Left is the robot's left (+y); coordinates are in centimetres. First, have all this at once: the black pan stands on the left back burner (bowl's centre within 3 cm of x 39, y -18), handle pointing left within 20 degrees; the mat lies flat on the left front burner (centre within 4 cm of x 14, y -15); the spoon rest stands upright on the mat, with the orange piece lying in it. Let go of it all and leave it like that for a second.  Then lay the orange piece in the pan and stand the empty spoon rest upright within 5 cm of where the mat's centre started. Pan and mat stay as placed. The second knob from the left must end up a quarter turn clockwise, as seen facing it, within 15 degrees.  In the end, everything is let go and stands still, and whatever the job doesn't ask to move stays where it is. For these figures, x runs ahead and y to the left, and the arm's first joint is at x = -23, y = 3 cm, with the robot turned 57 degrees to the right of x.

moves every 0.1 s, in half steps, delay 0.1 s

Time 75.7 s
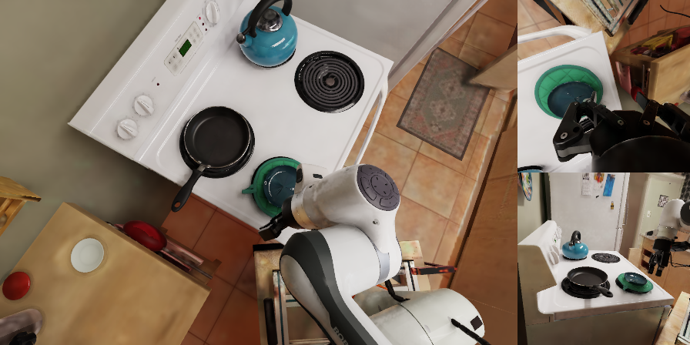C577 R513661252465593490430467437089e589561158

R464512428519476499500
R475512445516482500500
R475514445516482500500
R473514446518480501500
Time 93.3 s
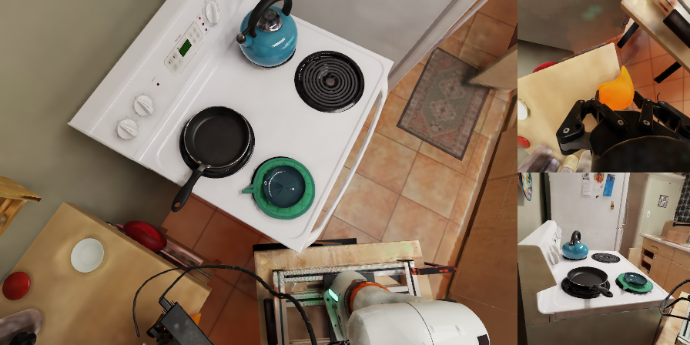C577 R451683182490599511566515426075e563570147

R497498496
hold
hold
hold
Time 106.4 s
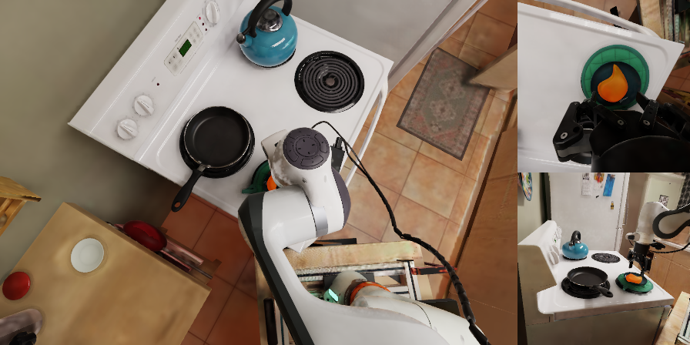C577 R522671279501600503468503405089e559558174

hold
hold
hold
hold
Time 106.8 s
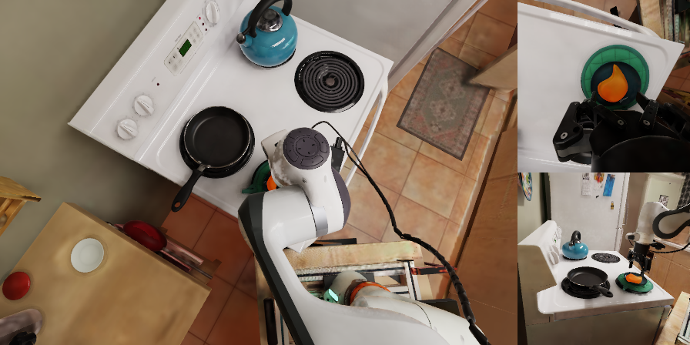C577 R522671279501600503468503405089e559558174

R500520500500502500500
R502534501500504500500
R501542503
R499544506
R497542510
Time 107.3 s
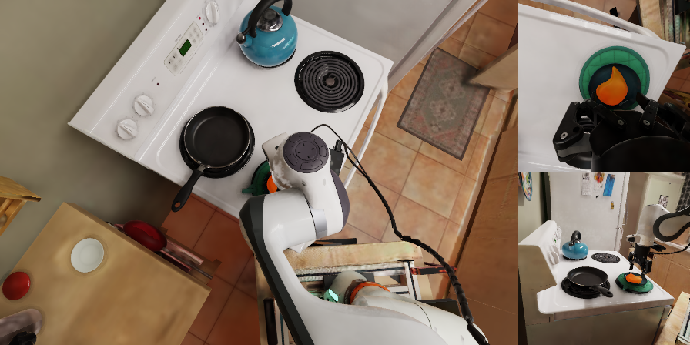C577 R523674278502600503469503405089e559557175

R493538512499506502500
R493534512501506503500
R492528514501506503500
R491526511501506503500
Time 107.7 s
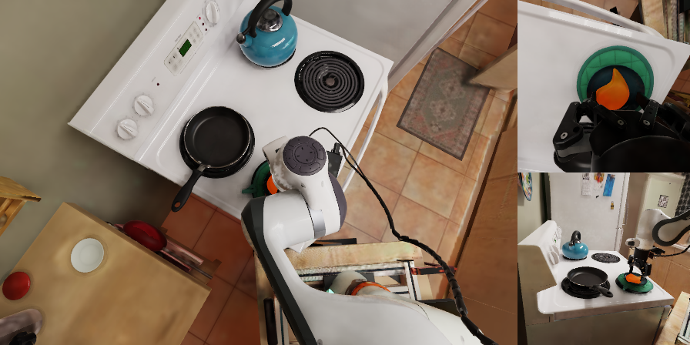C577 R524678278502600502469503405089e559557178

R491526511501506503500
R491526511502506501500
R491522511502506501500
R491516511502506501500
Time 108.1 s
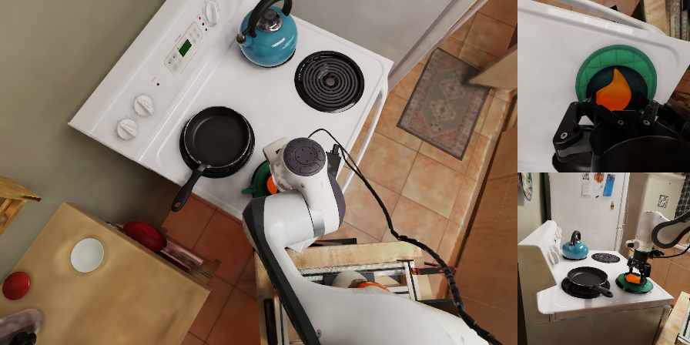C577 R524681278501600502469502405089e559556180

R491512511502506501500
R491510511502506501500
R492508510502506501500
R492508510502506501500
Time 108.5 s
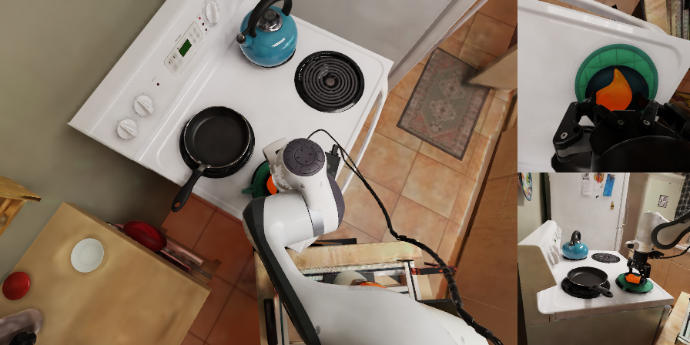C577 R523682278501600502468502405089e559556181

R493508508
R496506507
R497502505
R498498504
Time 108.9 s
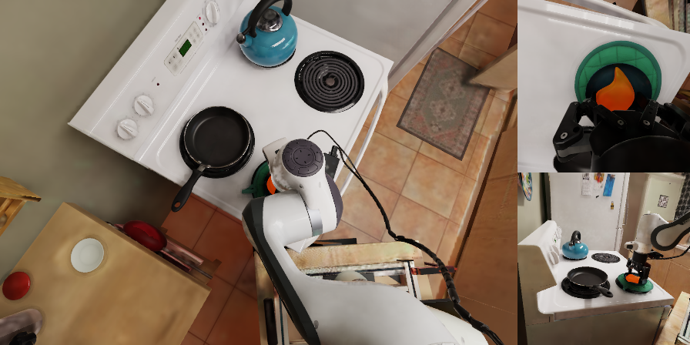C577 R523683279500600503466503406089e558556182

R498498504
hold
hold
hold
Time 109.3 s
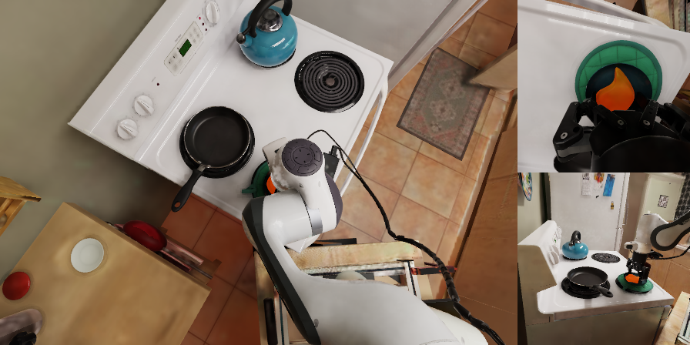C577 R523683279501600503466503406089e559556183

hold
hold
R500498500500500500475
R500498500500500500475
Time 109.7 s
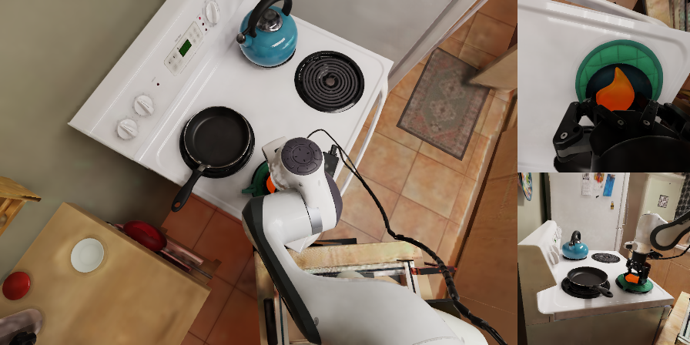C577 R523683280501600503466503406087e559556183

R501500498498500499478
R504502493498500499483
R505502496498500499483
R503502495498500499483
R503502495
R503502495
R505502496
R505502496
R505490496
R505478496
R505466496
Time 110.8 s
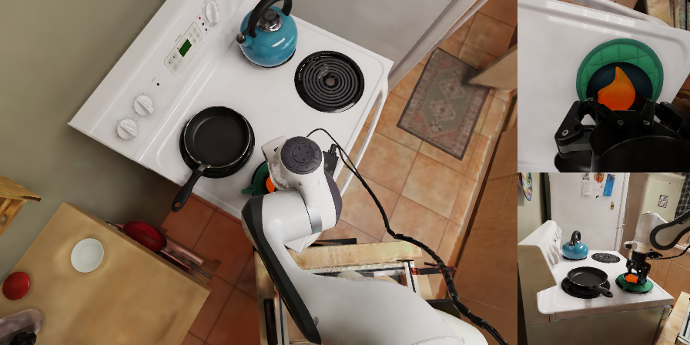C577 R522682280501600503466503406081e559556183

R503454499
R499456502
R496462503
R495472502
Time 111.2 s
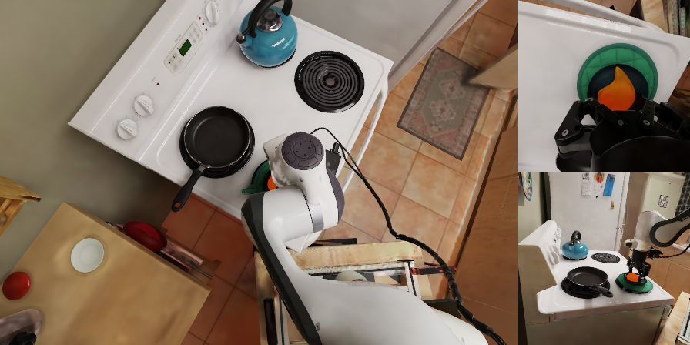C577 R523680280502600501465501406081e558556181

R495478502
R495480502
R495482502
R496488500
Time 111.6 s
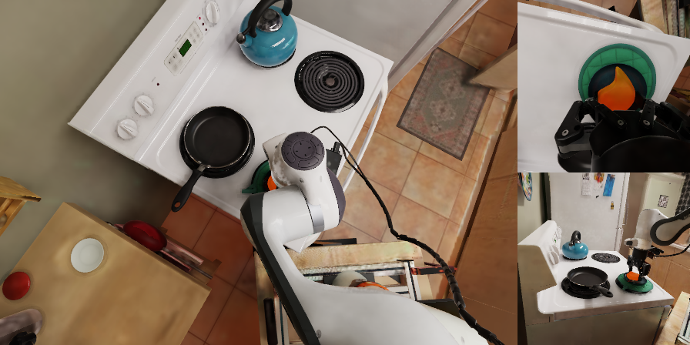C577 R523678280502600502465502406081e558556179

R498494499
hold
hold
hold
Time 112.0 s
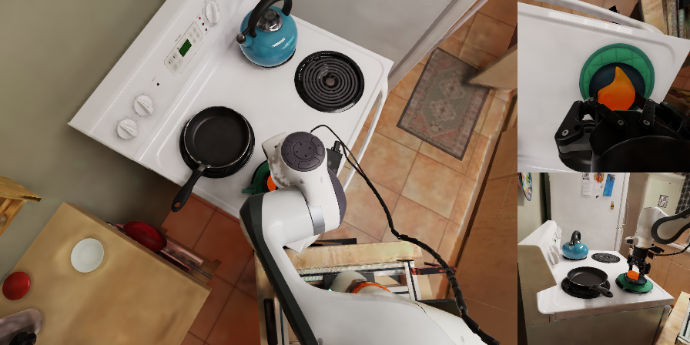C577 R523676280502600503466503406081e559557178

hold
hold
hold
hold
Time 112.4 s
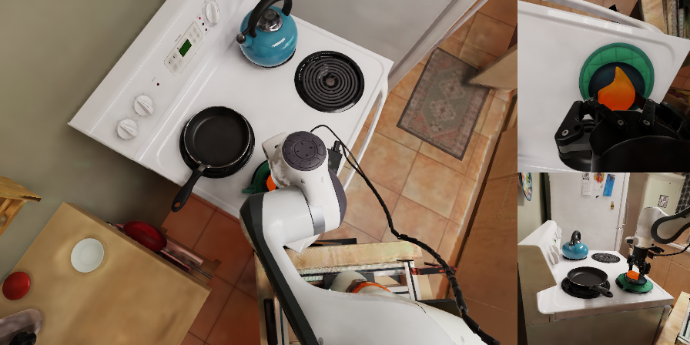C577 R523676280501600502466503406081e559557178

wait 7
R490478510
R480458516
R459444532
R443438546
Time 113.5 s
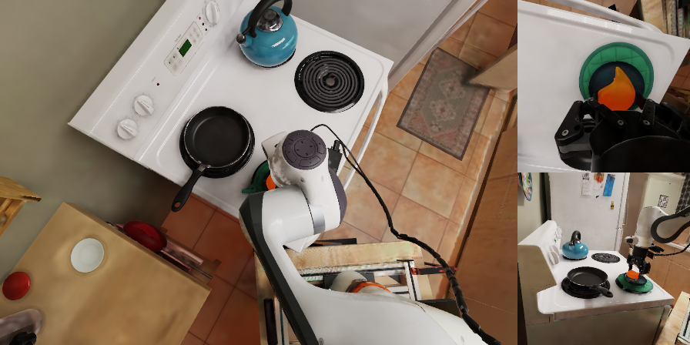C577 R521675280500600502466502406081e559557178

R441444550
R432466556
R424484559497506496490
R418496562496506498490
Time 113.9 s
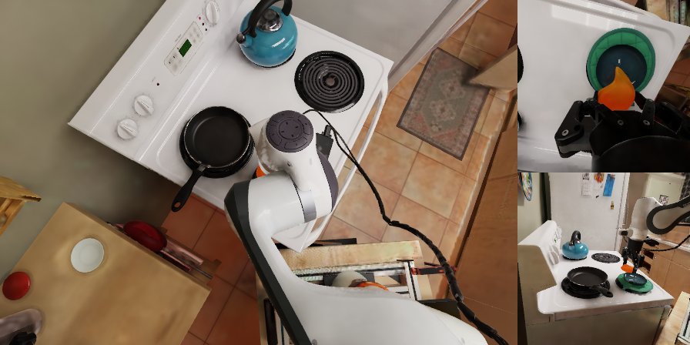C577 R514667287500600504468504405081e558556182

R411498567496506500490
R406498571496506503490
R400494573497506505490
R395492575497506510490
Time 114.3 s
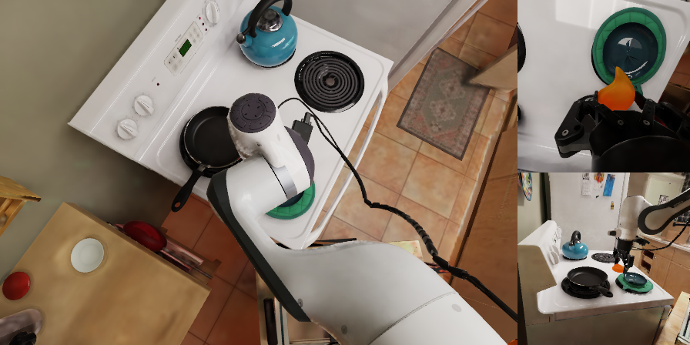C577 R504668294505600504468506405081e560555198

R391488574495506513490
R389488573493508517490e590554714
R392494573490508515490e550568687
R398502569491508509490
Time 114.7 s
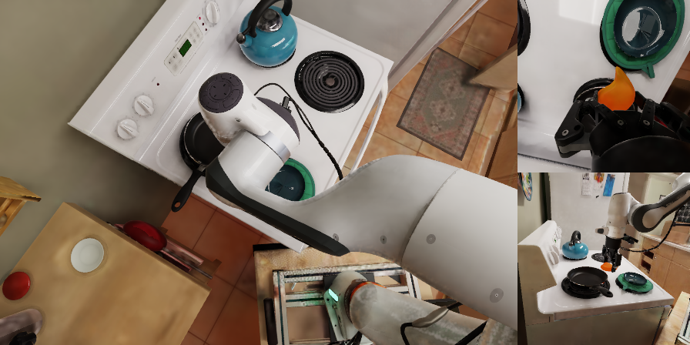C577 R492667304503600506469506405081e571557224

R402502567495508504490
R404514566497508501490
R410526569500508500490
R429528559500508500490
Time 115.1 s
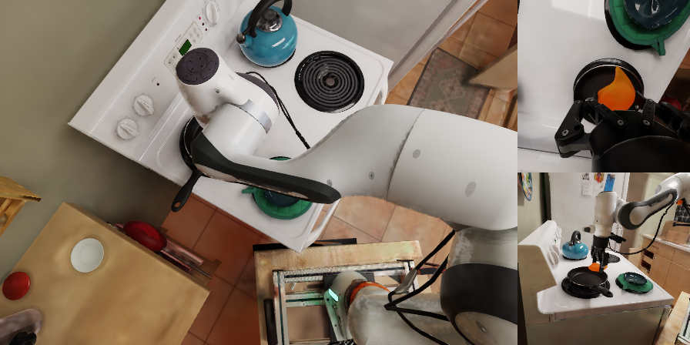C577 R479667312501600503469503405081e572566241

R450546545500508500490
R469554535500510500490
R483546527501510498490
R487542523504508497490
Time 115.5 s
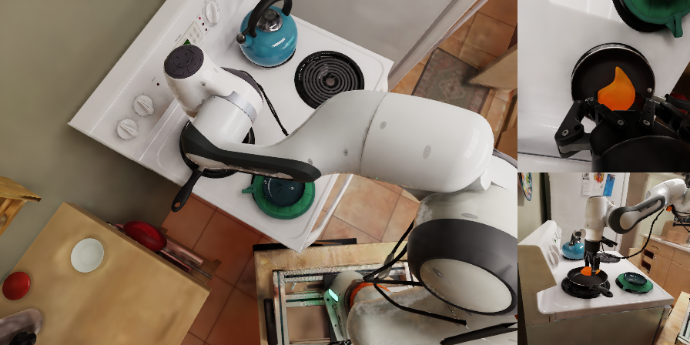C577 R473674316500600501469501405081e568573250

R488536521505508498490
R487532520505508498490
R485528519506508501490
R484524521506508501490
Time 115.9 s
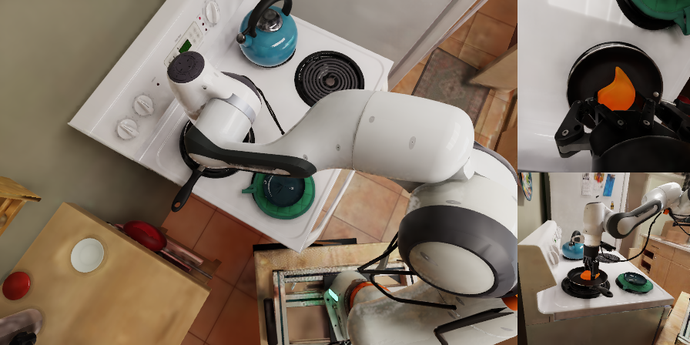C577 R474679316502600499469500405081e568576253

R484524521508508502490
R483524523508508502490
R484524521508508502490
R484524521508506502490
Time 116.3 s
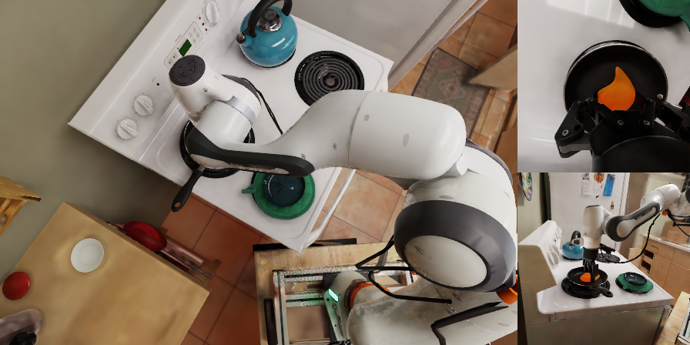C577 R474682316502600499469499405081e567577254

R484518521508506502490
R485514519508506502490
R485508519508508502490
R485506519508508502490
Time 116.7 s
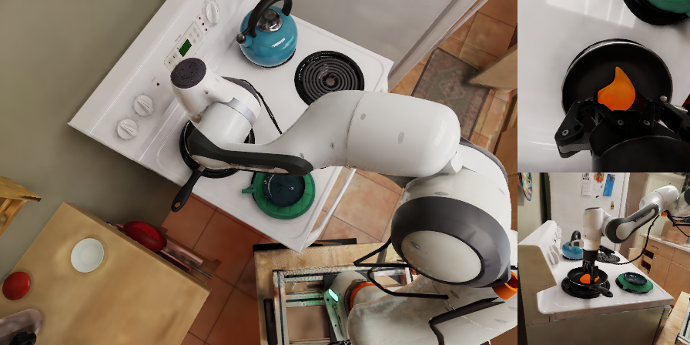C577 R473684316502600499469499405081e567578255

R485506519508508502490
R485506519508508502490
R487506516506506501490
R490504510
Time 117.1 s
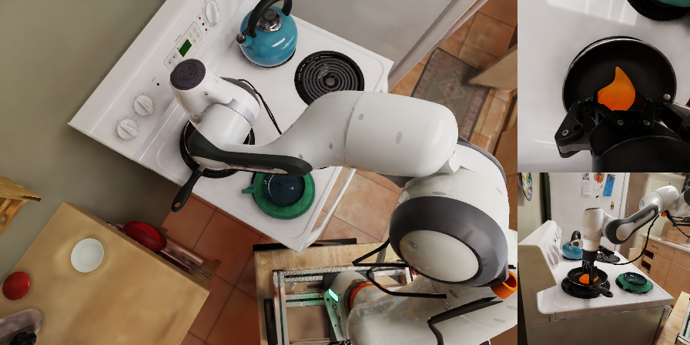C577 R473684317501600501467501406081e567579255

R494502506
R498500504
hold
hold
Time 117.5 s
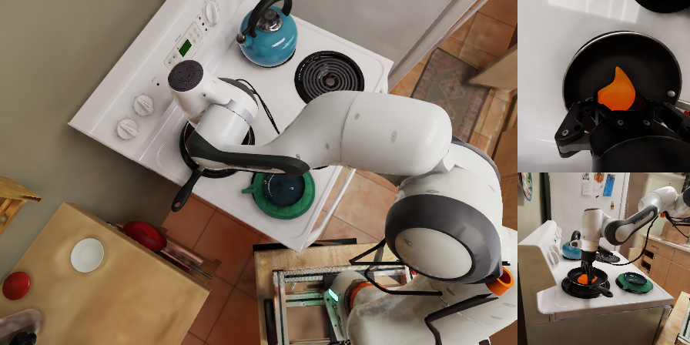C577 R471685318501600502465502406081e566579256

hold
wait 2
R501496498500500500514
R501494498500500500508
R501470498500500500508
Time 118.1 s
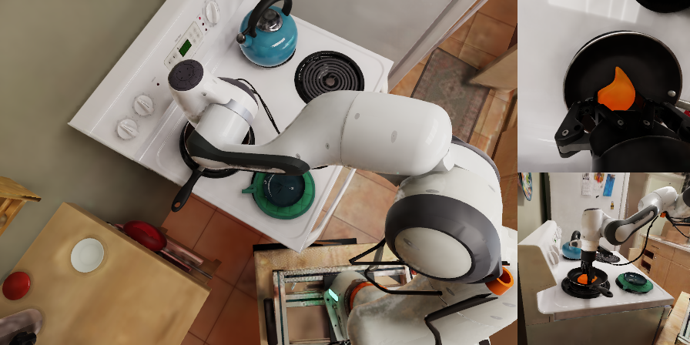C577 R471685319501600502465502406084e566579256

R502448496
R508412486501502498500
R518384471502502496500
R544398444504510493460
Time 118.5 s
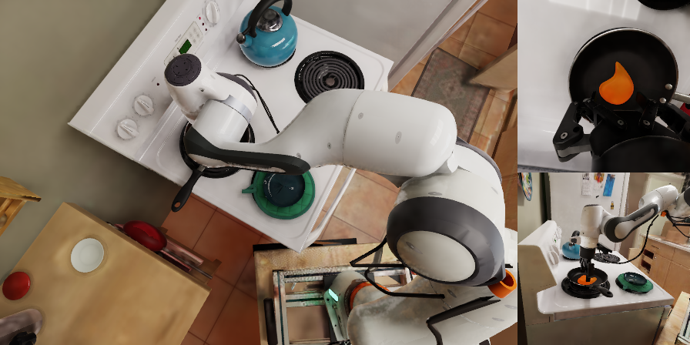C577 R469679320499600504465503407089e566578254

R565424424509514489460
R582460408511518488460
R593484398513522484460
R595496397515524485461
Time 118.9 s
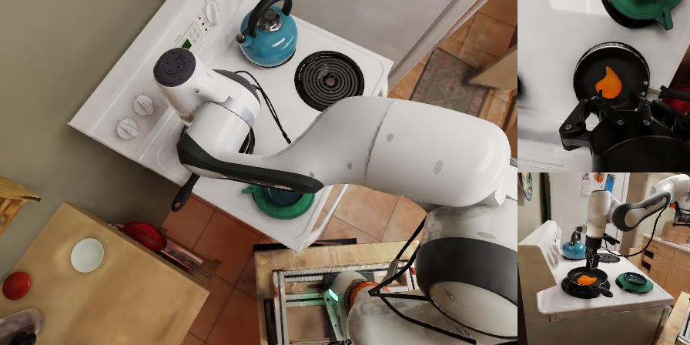C577 R473667313501600508459507409059e569569244

R595500402518524485471
R598500405518524485482
R599500406520526484492
R601500412521526482500
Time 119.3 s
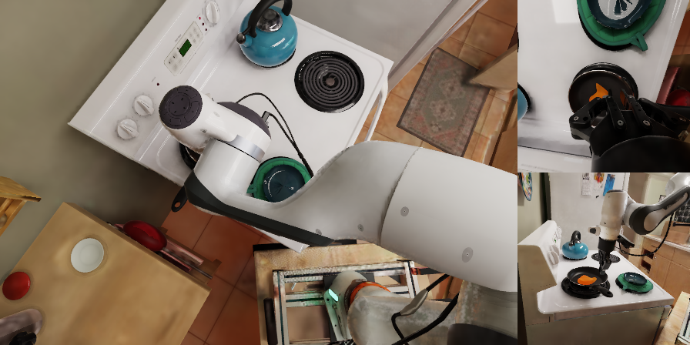C577 R480667300505599512450513414024e568559227

R602500414524526481500
R603500417525526479500
R601498421525526479500e466498301
R597498423524524481500e479510315
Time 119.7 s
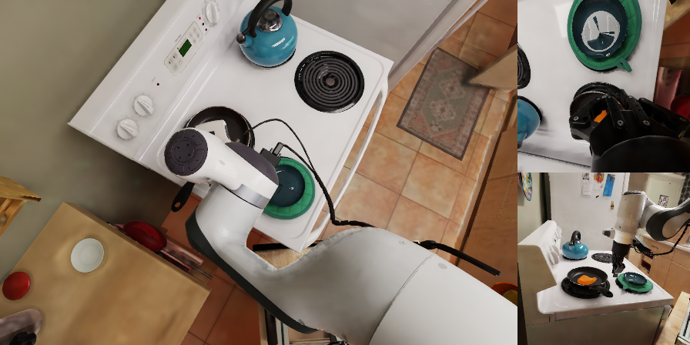C577 R490666287513598517442521421024e563554203

R592498425523524483500
R584500430519522486500
R571502446514518487500
R564506453511518488500
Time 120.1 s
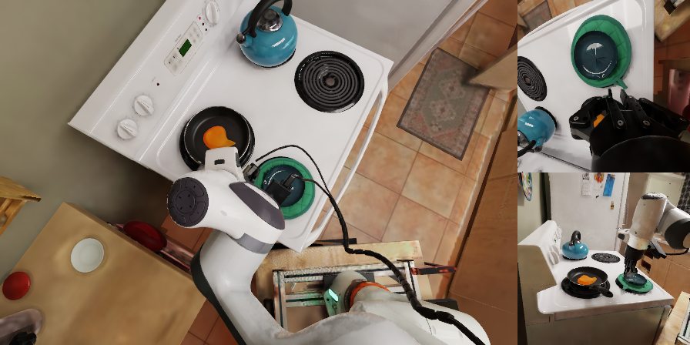C577 R498666277521595525436532430024e561555184

R560510458508516490500
R557514458503516490500
R552514460503514490500
R548512463501512489500
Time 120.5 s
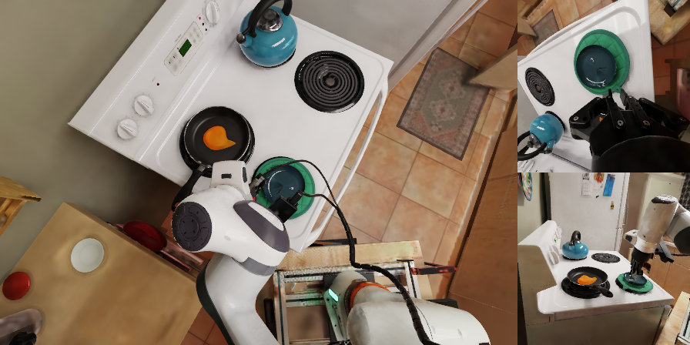C577 R503666273525593528433537435024e562557175

R541512468500510491500
R538514468500510491500
R537516470500510491500
R538518468500510491500
